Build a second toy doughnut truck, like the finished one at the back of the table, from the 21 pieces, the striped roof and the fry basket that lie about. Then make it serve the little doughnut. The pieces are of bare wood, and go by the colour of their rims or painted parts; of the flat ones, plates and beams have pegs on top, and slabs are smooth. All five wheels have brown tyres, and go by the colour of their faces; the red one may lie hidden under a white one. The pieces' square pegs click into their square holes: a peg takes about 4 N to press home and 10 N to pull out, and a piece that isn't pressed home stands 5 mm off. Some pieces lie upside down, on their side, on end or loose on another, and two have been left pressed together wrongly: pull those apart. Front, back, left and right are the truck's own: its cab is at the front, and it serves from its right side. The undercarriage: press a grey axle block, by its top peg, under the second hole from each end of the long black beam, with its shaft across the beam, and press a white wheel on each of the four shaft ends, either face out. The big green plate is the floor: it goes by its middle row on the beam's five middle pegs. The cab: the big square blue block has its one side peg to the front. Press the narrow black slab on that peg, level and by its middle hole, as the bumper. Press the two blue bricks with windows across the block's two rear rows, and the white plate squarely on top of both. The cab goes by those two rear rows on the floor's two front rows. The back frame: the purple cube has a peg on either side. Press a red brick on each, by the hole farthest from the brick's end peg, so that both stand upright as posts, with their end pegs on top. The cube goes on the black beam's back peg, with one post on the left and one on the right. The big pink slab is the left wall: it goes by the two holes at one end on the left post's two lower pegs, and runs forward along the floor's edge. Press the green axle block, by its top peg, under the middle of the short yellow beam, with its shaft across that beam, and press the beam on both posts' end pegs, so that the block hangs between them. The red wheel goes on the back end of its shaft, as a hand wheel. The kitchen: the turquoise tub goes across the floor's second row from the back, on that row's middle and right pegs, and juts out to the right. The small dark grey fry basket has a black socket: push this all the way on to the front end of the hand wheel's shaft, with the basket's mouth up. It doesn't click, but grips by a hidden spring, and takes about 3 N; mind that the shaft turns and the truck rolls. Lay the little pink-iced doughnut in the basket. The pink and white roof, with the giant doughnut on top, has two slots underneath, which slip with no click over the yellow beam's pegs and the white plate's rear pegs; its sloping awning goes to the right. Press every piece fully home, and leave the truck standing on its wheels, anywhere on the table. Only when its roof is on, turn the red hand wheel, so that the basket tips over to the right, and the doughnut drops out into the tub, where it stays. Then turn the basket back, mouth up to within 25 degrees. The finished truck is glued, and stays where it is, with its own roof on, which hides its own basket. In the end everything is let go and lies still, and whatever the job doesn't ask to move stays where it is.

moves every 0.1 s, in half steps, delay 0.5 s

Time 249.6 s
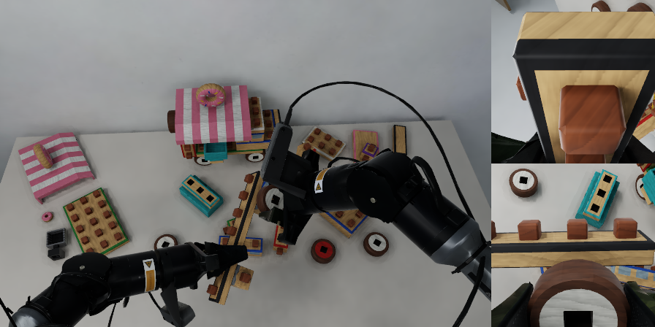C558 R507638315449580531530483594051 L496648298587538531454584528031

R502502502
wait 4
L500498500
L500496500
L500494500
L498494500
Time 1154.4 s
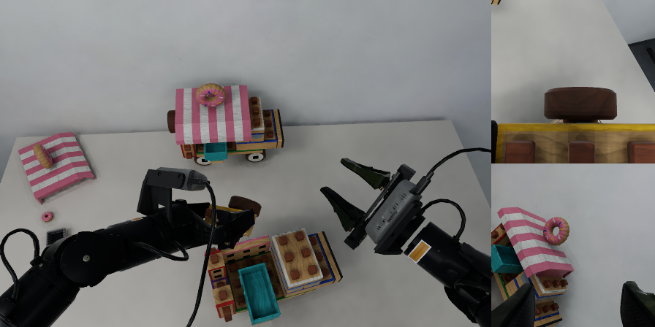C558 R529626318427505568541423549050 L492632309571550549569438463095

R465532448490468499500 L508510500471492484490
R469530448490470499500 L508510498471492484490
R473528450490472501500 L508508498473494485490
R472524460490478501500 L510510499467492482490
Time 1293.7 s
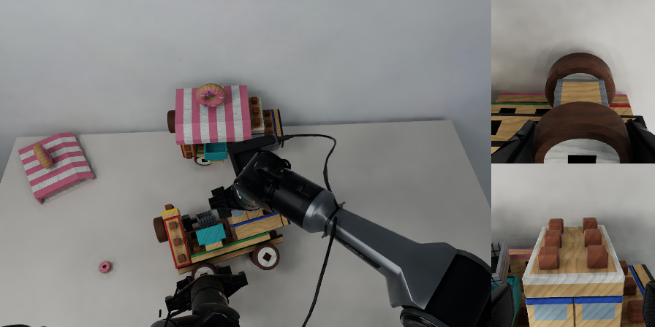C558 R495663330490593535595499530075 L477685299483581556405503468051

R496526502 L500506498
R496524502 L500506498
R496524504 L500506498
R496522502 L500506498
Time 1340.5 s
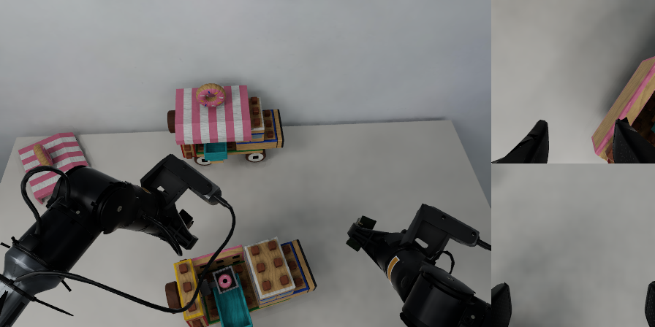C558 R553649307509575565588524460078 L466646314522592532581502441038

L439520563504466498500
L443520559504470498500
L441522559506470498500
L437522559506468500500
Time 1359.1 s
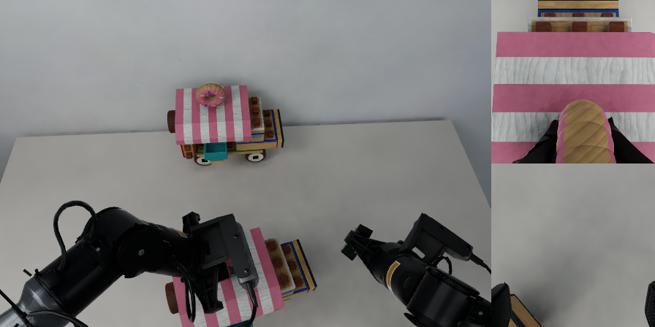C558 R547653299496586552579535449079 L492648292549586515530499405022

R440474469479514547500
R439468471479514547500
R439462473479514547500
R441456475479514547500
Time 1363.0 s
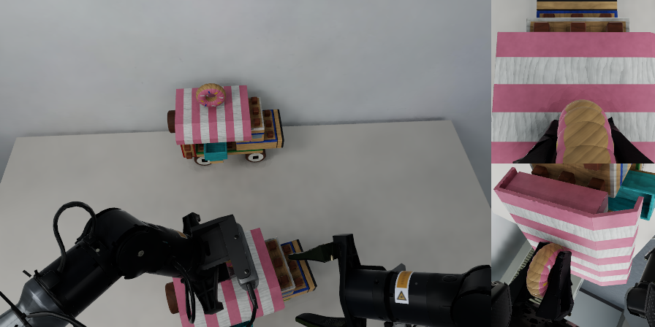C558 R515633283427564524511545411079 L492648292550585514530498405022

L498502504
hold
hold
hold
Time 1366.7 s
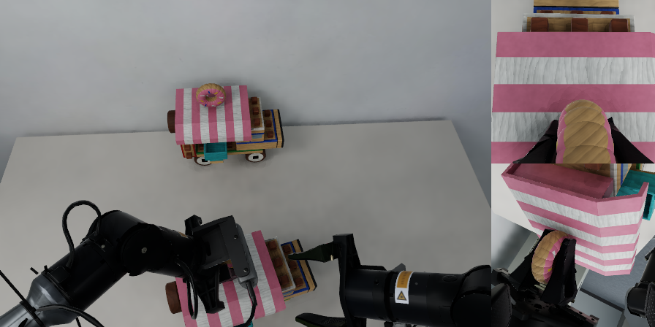C558 R515633283427564524511545411079 L493652293551585513531496405022

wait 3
L498506498502500500490
L496510494504502498490
L494510494
L492512494502502502490
L493514490
L491518489496502504490
L489520489496502506490
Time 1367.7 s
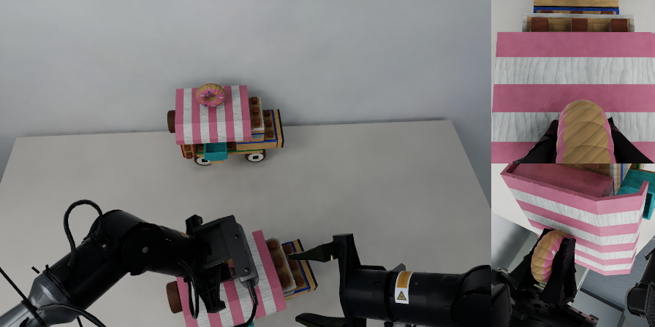C558 R515633283427564524511545411079 L493652293551585513530496405022

L489524487496502506490
L489524485494502506490
L489522487494502506490
L492516492498502504490
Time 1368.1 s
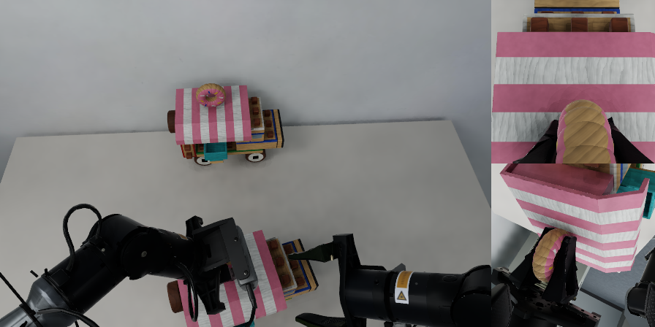C558 R516633283427564524511545411079 L493652293552584514530498405022

L496508494500500502490
L496506496
L498502498500500500490
L496502498
L496504498
L496504498
L498504496
L498504496
L498504496
L496504498
L496504498
L498504498
L498504496
L498504496
L498502498
L498504498
L496504498
L496504498
L498504496
L498504496
L498502496
L496504498
L496504498
L498504498
L498504496
L498502496
L498504498
L498504498
R511504515506502496500 L498502498
R523508527512506493500 L498502496
R542516544521510487500 L496504498500500500523
R555524557527510481500 L498504498500500500523
R549526551525508481500 L498502498500500500518
R556528547523508479500
R561528549525510477500
R558528543521508477500
R564528541521508475500
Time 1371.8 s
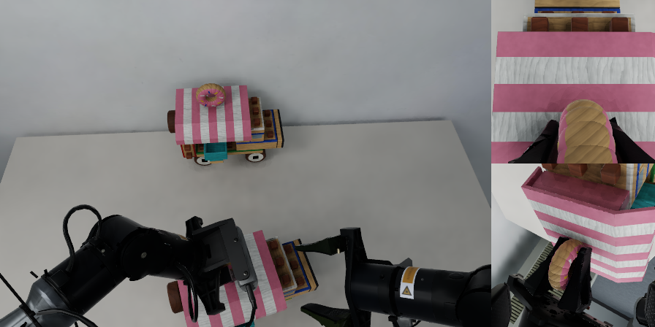C558 R520633288431564533508552415079 L493653293552584514530498405041

R572530542522508471500
R564526533519508475500
R568528532520508471500 L494498496
R575530530520508469500 L488494495
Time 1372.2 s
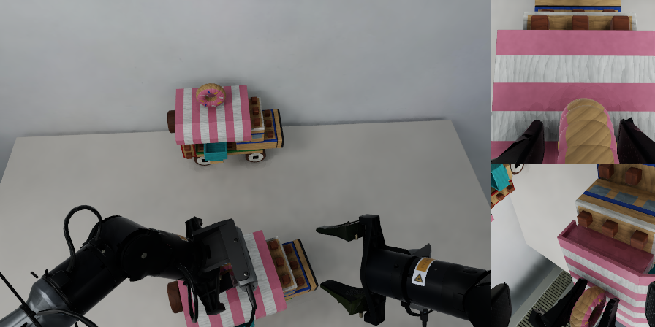C558 R529636296440566545509562422079 L493653293552584515530498405043

R567526526516506471500 L488494497
R571526522514506469500 L472488491502500498500
R577528520514508467500 L459486484502500496500
R569526516512508469500 L459486482
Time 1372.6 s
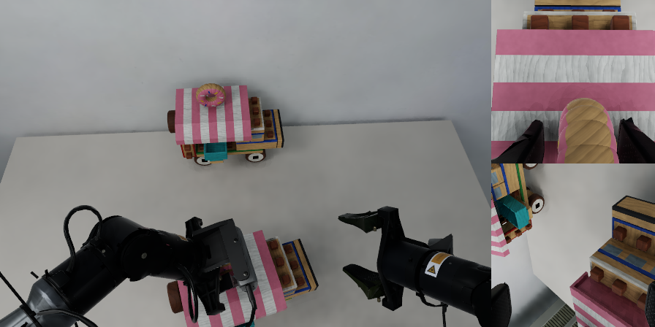C558 R539639302451567555513569429079 L493653293552584514530498405043

R573526512510506466500 L449486477502498496519
R582526508510508464500 L437486473506494494519
R570524506508506468500 L443490475506494494510
R572526500506506466500 L439496475506492496511
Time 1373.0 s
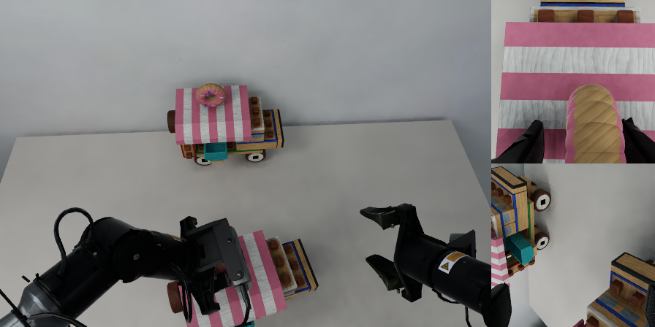C558 R551642306466568565521573435079 L488651292553583517532499405043

R580526496504506462500 L433504472508488496510
R570524496502506466500 L443506475506490498505
R573526490500506464500 L443516475506490500500
R579526486498506462500 L441528475506488500500
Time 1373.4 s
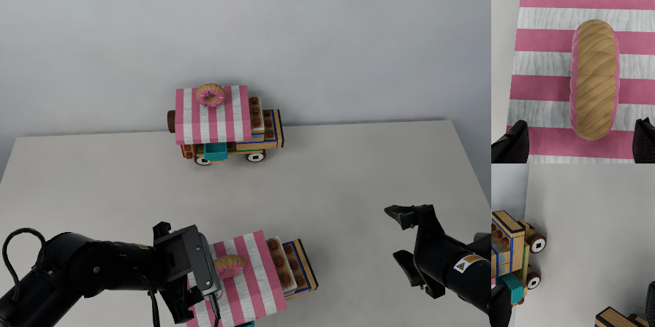C558 R563645308481568570530572438079 L478649290554581523536503407064

R567524488498506468500 L451526477504492500500
R569524482496504466500 L471544480496504502500
R575524476494506464500 L485562485490512503500
R563522477494506468500 L493556488490514501500
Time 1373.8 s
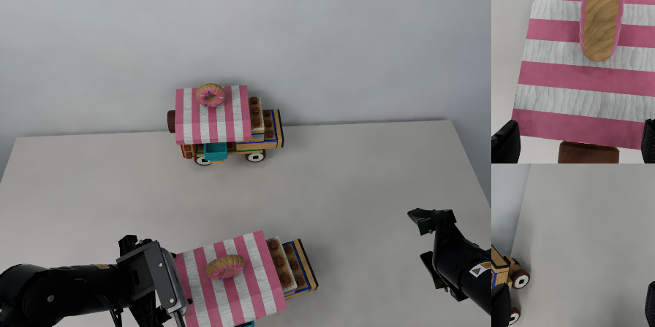C558 R574648307496569573539568438079 L468651287552579532543507410071

R562522471490504467500 L502560492490516499500
R570524466488506463500 L510562499488518497500
R560522469488504469500 L510550501490516497500
R558524463486504467500 L510544503492514498500
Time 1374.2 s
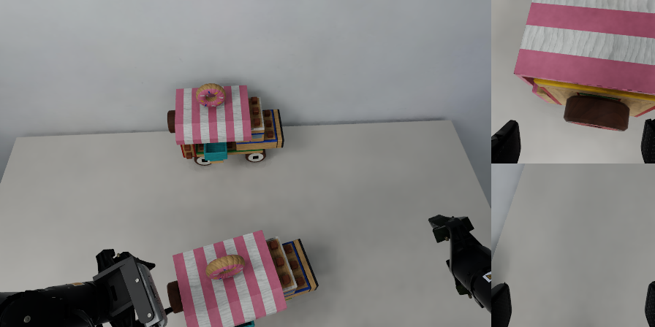C558 R584650305510569572547560436079 L462657285551579533544509411071

R562524455482506465500 L512540503492512496500
R552520461484506471500 L510532503494508496500
R554522455480506471500 L510526503496504498500
R557522449478506469500 L510522503
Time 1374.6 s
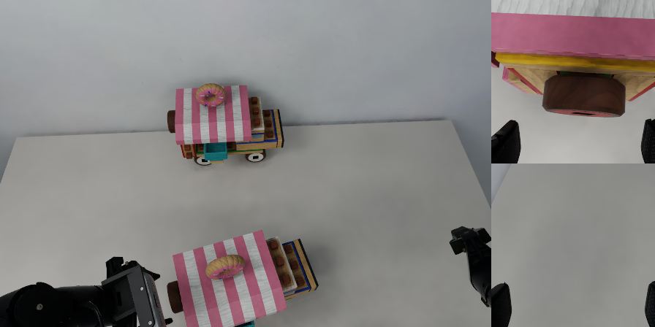C558 R594653301525569568554549431079 L463666283553581523535503406071

R544520456481504473500 L508516500
R538520456479502477500 L508512498
R534520458479502479500 L508510498
R534518458479504479500 L508510498
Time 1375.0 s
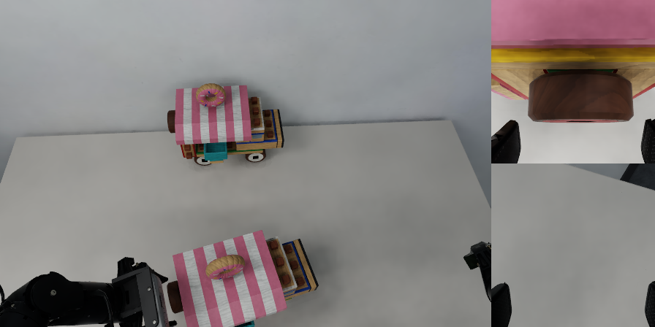C558 R603655295538569562557535426079 L464671284555581519531501405071

R522516469485502485500 L508508496
R520514471487502487500 L506506496
R517514473489502489500 L504504496
R515514477488502491500 L504504496
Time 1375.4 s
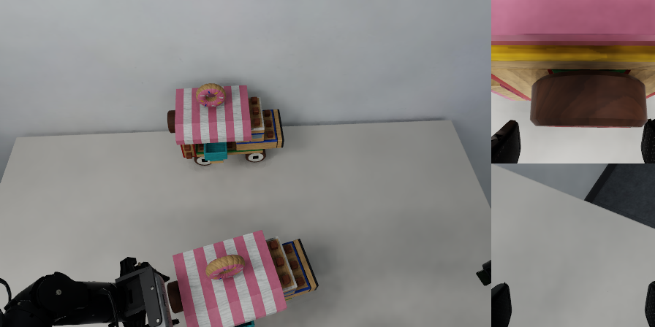C558 R610658288550568553558519421079 L464673284555581519532501405071

R511512481490500493500 L504504496
R507510484492500496500 L504504496
R509510482490500493500 L504504496
R507512484492502496500 L504504496
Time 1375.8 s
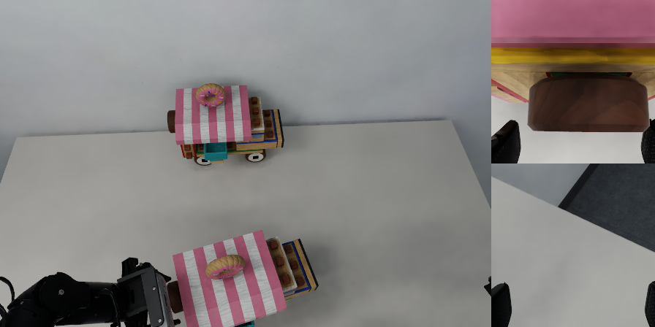C558 R614660283557568547558507419079 L465674285555581519532501405071

R507512482492502496500 L504502496
R505512486492502498500 L502502496
R503510490494500498500
R500508494
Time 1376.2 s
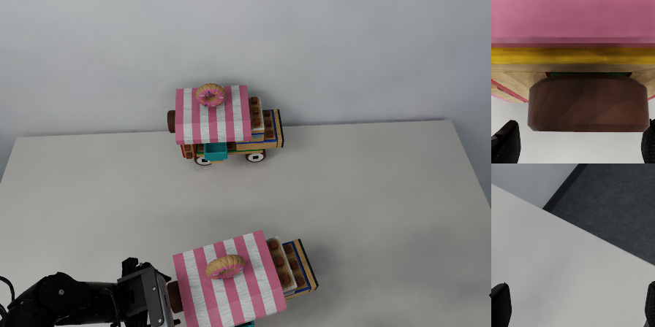C558 R615660281559568544558503418079 L465674285555581519531501405071

R500508496
R500508498
R500508498
R500508498
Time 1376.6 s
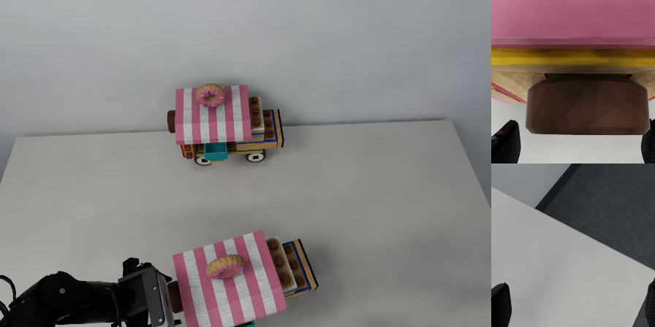C558 R616661279561568542557499418079 L465674284555581519531500405071

R500508498
R498508498
R500510498
R500510498
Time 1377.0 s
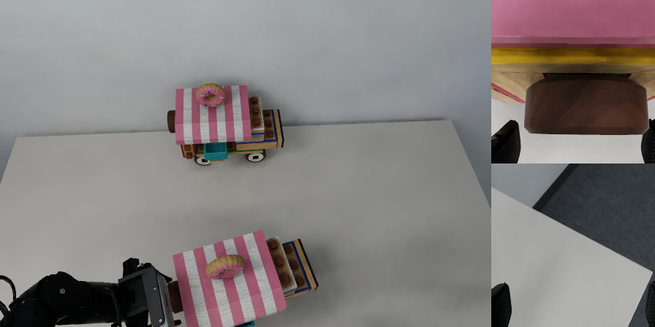C558 R616661279561567541557499418079 L465674284555581519531500405071

R500508498
R498508498
R498508498
R498510498
R498510498
R498508498
R498508498
R498508498
R498508498
R498508498
R498510498
R498508498
R498508498
R498508498
R498508498 L506500502
R498508498 L510500503
R498510498 L518500505500502498500
R498508498 L522500509
R498508498 L527498513
R498508498 L531496518
R498508498 L539492522
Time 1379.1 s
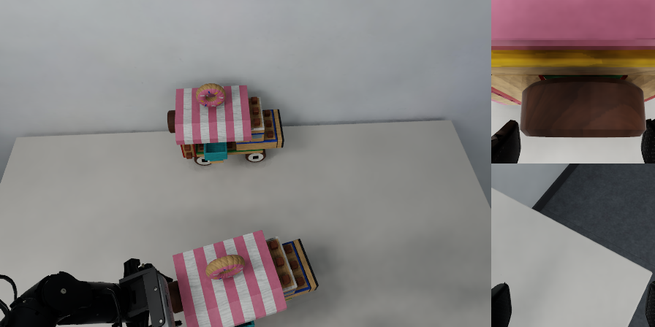C558 R616661279561567541557498418079 L466675284556581517530500404071

R498508498 L547488527
R498508498 L558486531
R498508498 L568486534
R498508498 L576486536
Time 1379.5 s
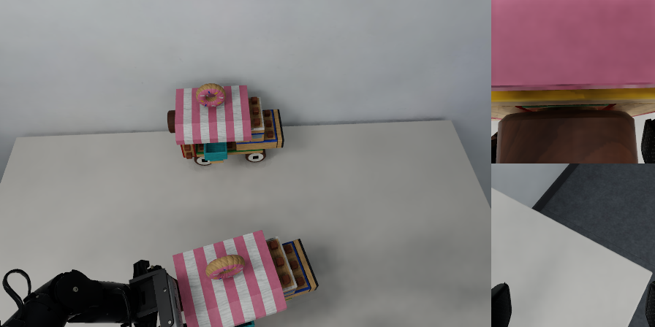C558 R616661279561567541557498418079 L470676283556582514528498404071

R500508498 L580486538504496498500
R500506498 L580486538504496498500
R500506498 L580486538504496498500
R498506500 L580486538506496498500
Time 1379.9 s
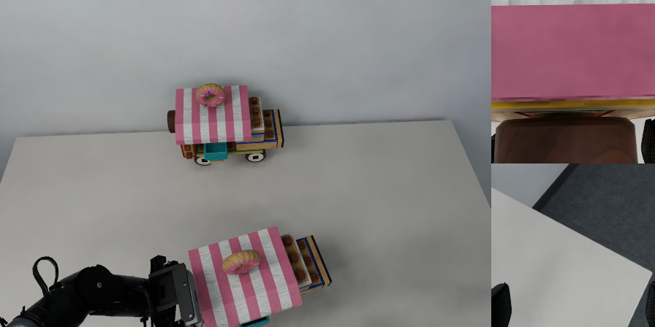C558 R616661279561567541557498418079 L478676286556582514528497404071

R498506500 L582486538506496498500
R500506500 L582486538506496496500
R500506498 L582484536504496496500
R500506498 L582484536504498496500
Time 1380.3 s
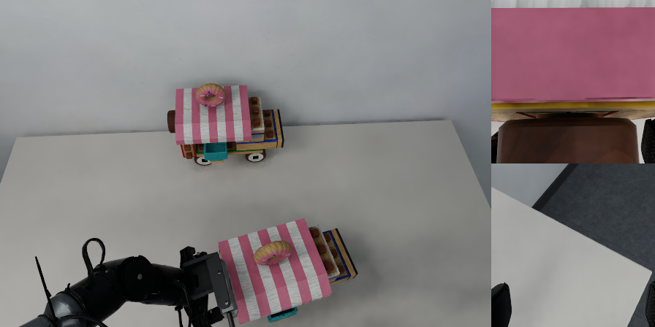C558 R616661279561567541557498418079 L491676290556582514529496404071

R498506500 L584482537504498496500
R498506500 L584482537506498496500
R498506500 L584482537506498496500
R500506500 L582482536506498496500
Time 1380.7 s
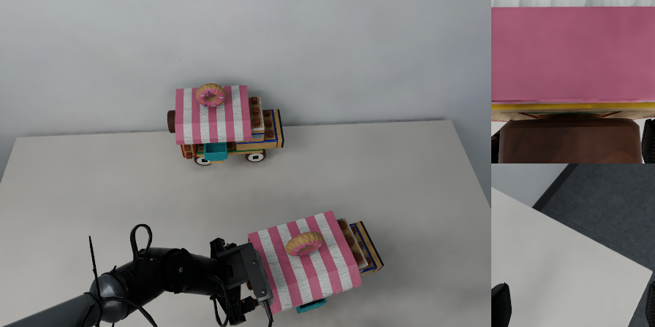C558 R616661279561568541557499418079 L504676294555582514529497404071

R500506498 L582482536506498496500
R500506498 L582482534504498496500
R498506500 L582482532504498496500
R498506500 L582482530504498492500
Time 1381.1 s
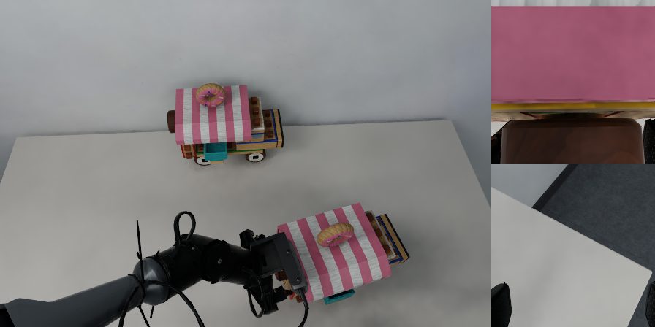C558 R616661279561568541557499418079 L519676299556582514529497404071

R498506500 L582480530505498490500
R498506500 L582480530507498484500
R500506498 L582478530507498480500
R500506498 L582476530509498476500
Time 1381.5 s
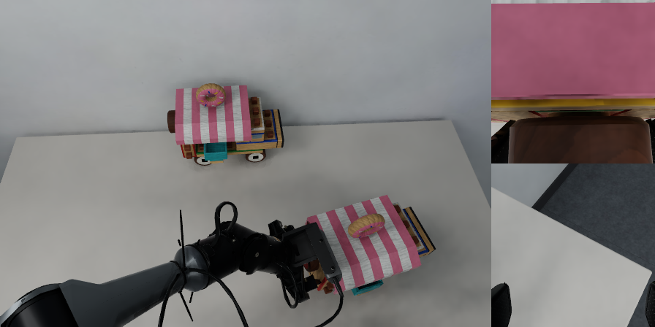C558 R616661279561567541557498418079 L531676303556581515529498404071

R498506500 L584474533511498473500
R498506500 L578472530511498475500
R500506500 L571470528511498477500
R500506498 L559470525509498480500
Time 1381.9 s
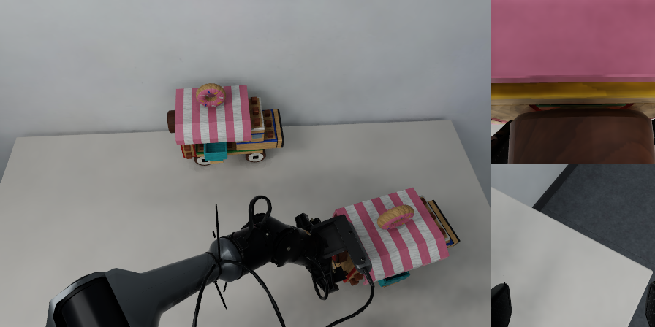C558 R616661279561568541557499418079 L545677307561578516529497404071

R500506498 L549468523509498482500
R498506500 L521470513507500486500
R498506500 L496472506507504486500
R498506500 L464474498502492494500
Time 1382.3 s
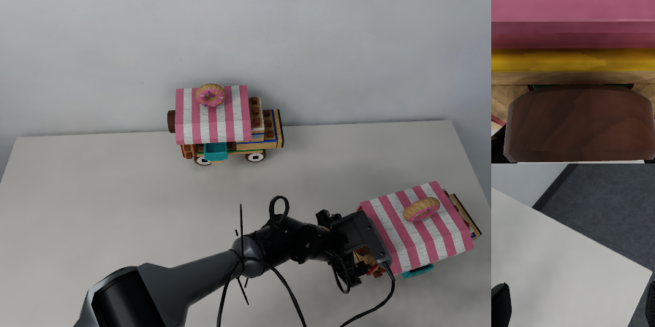C558 R616661279561568541557499418079 L556677311568571519529497404071

R498506500 L442472493498480498500
R500506498 L452464505498478498500
R500506498 L463458510507472490500
R498506500 L472458506513466485500
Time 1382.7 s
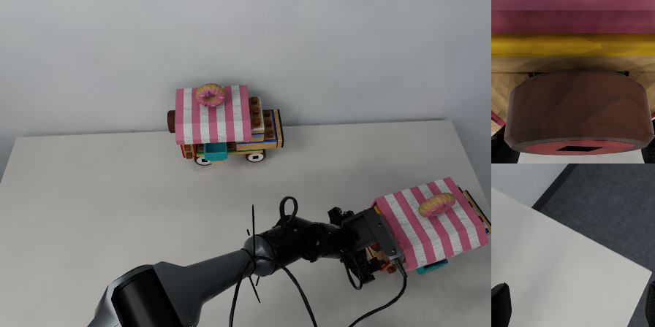C558 R616661279561567541557499418079 L559677310572567518528496404071

R498506500 L480458507523468475500
R498506500 L492456508532474470500
R498506500 L497452510528478461500
R500506498 L498450508518480455500
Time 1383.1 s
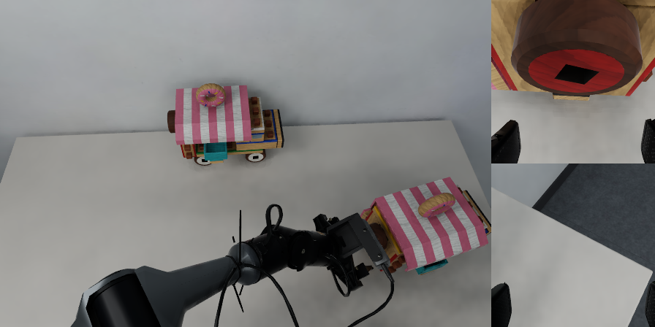C558 R616661279561567541557498418079 L552677309569569523537494407071

R500506498 L502448506507486450500
R498506500 L504448502497492446500
R498506500 L506448500491498443500
R498506500 L504452502489502443500
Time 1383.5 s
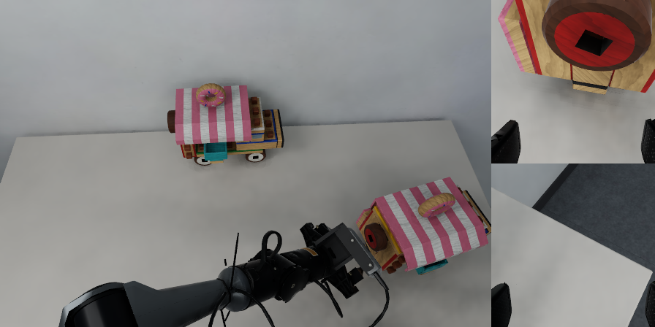C558 R616661279561568541557499418079 L548676309569558542552500415071

R500506500 L504456504485506447500
R500506498 L506464506483510449500
R500506498 L510470505481514451500
R498506500 L514470503480516453500
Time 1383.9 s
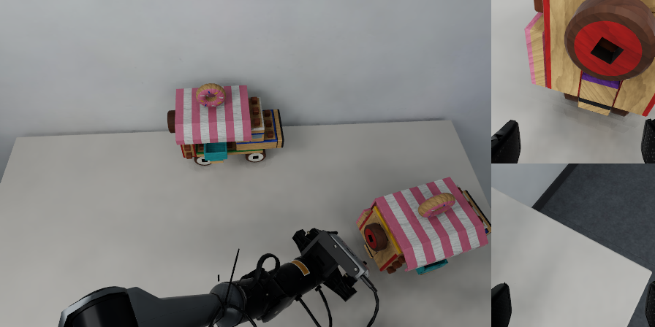C558 R616661279561567541557499418079 L548673309578541547556486419071

R498506500 L514472503480518457500
R498506500 L516472503480518459500
R500506500 L518468505486518461500
R500506498 L520466505492516464500
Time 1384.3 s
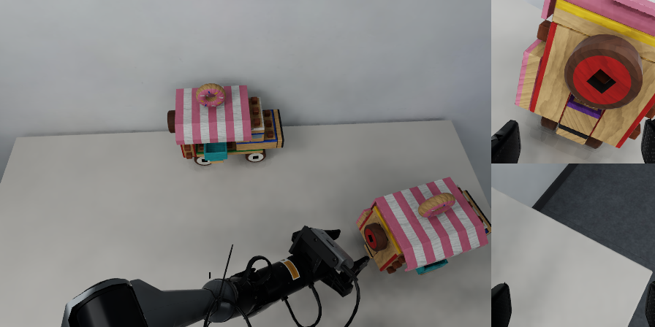C558 R616661279561567541557498418079 L549669310589521541546461420071

R500506498 L518466505497510474500
R498506500 L516468507501506482500
R498506500 L512470507503504488500
R498506500 L508472504503504490500
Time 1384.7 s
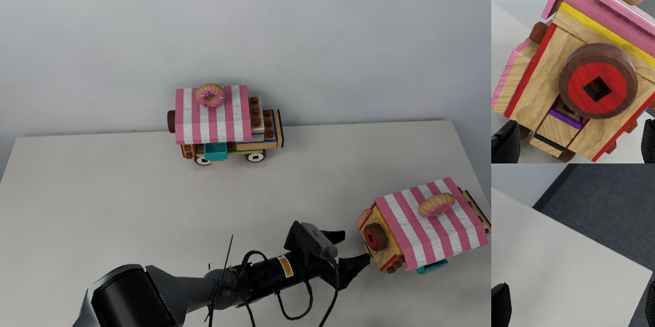C558 R616661279561567541557499418079 L551670310594510533533446423071

R498506500 L504474502504504492500
R500506498 L504474504504502492500
R500506498 L502474504504502492500
R498506500 L502474504504502492500
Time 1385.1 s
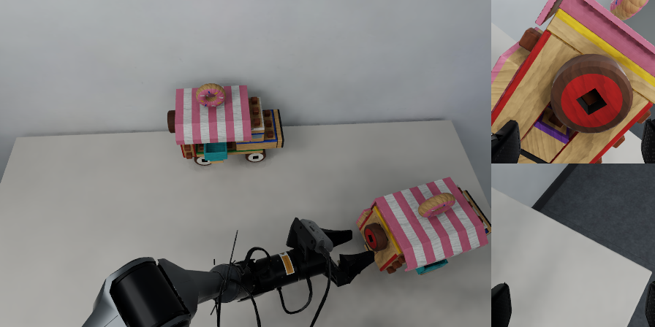C558 R616661279561567541557499418079 L554669310595503530526441423071

R498506500 L502474504504502492500
R498506500 L502474504504502494500
R500506500 L502474506504502494500
R500506498 L502476506502502494500
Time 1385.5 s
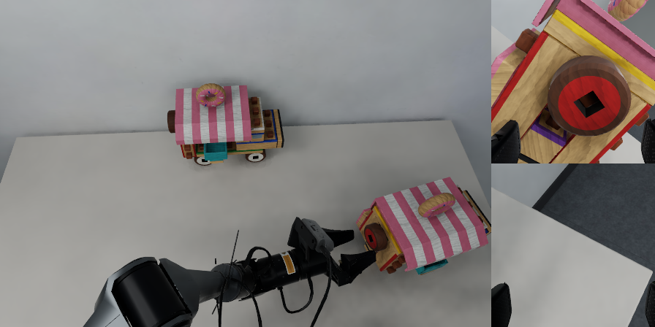C558 R616661279561567541557498418079 L554669310595502530525441423071

R500506498 L502476506504502494500
R498506500 L502476506504502494500
R498506500 L502476506504500494500
R498506500 L502476506504500494500
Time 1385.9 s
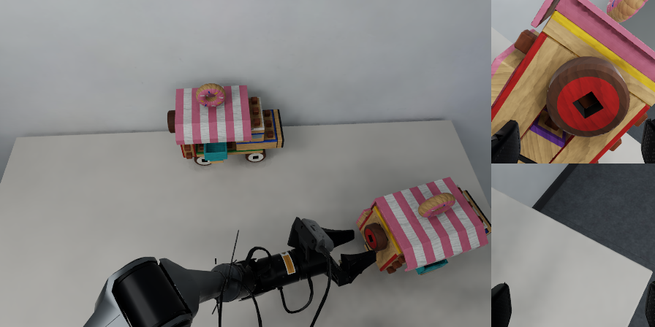C558 R616661279561567541557499418079 L554668310596502529525441423071

R500506498 L502474506504502494500
R500506498 L502476506502500494500
R498506500 L502476506502500494500
R498506500 L502476506504502494500
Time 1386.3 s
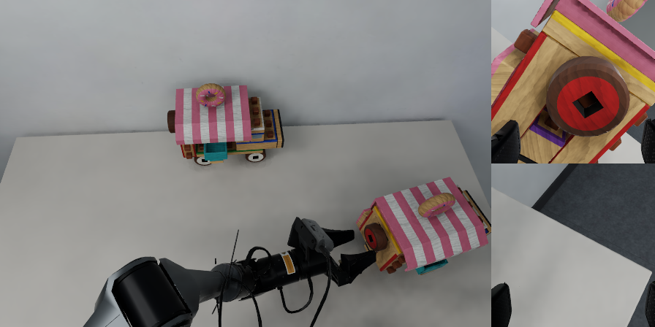C558 R616661279561567541557499418079 L554668310596502529525441423071

R498506500 L502476506504500494500
R498506500 L502476506504500494500
R498506500 L502476506504502494500
R500506498 L502476506502502494500
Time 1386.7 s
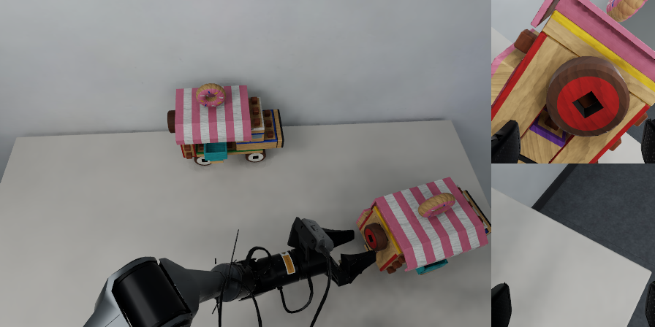C558 R617661279561567541557498418079 L554668310596502529525441423071

R500506498 L502474506502500494500
R498506500 L502474506504500494500
R498506500 L502476506504502494500
R500506500 L502476506504500494500
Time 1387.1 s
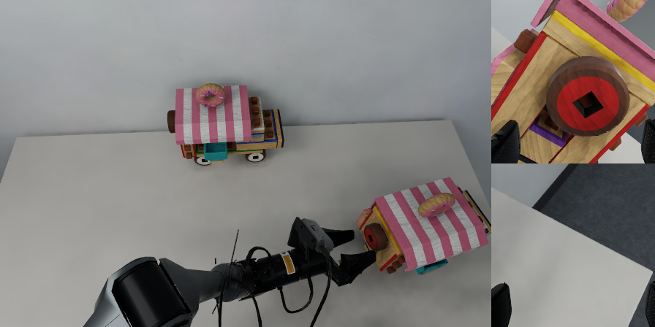C558 R616661279561568541557499418079 L554668310596502529525441423071

R500506498 L504472506504500494500
R500506498 L506470508504500494500
R498506500 L511464513504500492500
R498506500 L517458517506500492500
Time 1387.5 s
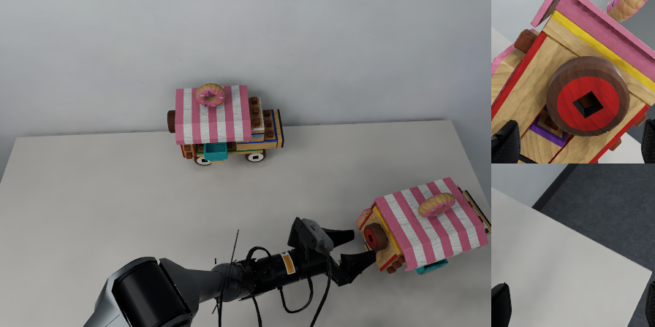C558 R616661279561567541557499418079 L554668310596502529525441423071

R498506500 L521462517506500492500
R500506500 L521472515504500494500
R500506498 L521480511
R500506498 L516482507
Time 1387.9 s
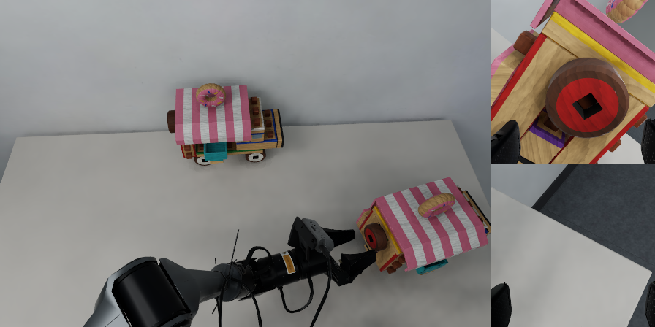C558 R616661279561567541557498418079 L554667310596501529524441423071

R498506500 L516482505
R498506500 L518480507
R498506500 L516480505
R500506500 L516482505
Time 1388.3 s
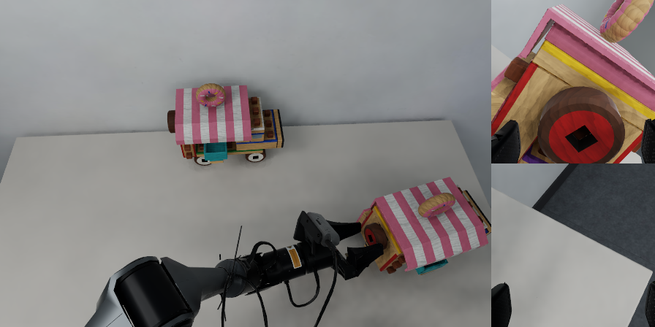C558 R616661279561567541557499418079 L558665313595499530524442422071

R500506498 L514482503
R500506498 L510482503
R498506500 L508480502
R498506500 L506480502
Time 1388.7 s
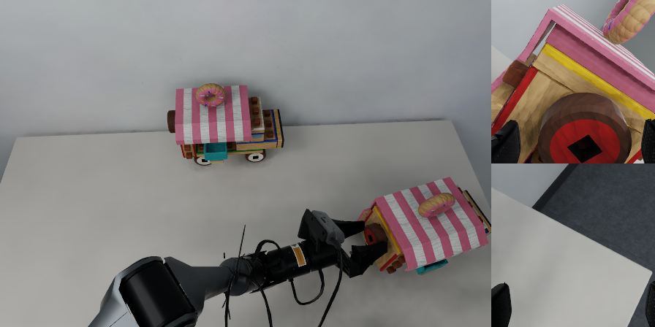C558 R616661279561567541557499418079 L559665313595499530524442422071

R498506500 L506480502
R498506500 L506480502
R498506498 L504480502
R500506498 L504484502
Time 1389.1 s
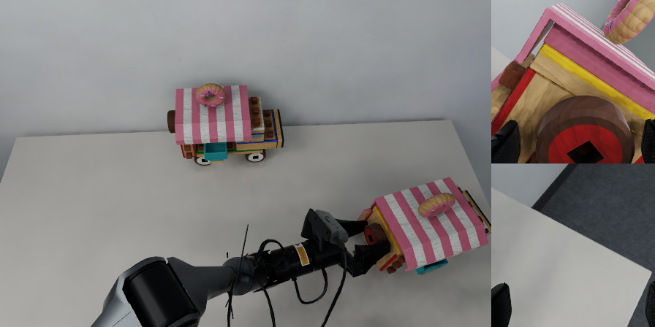C558 R616661279561567541557498418079 L560665313595499530524442422071

R500506498 L502486502
R498506498 L502486502
R498506500 L502486500
R498506500 L502486500
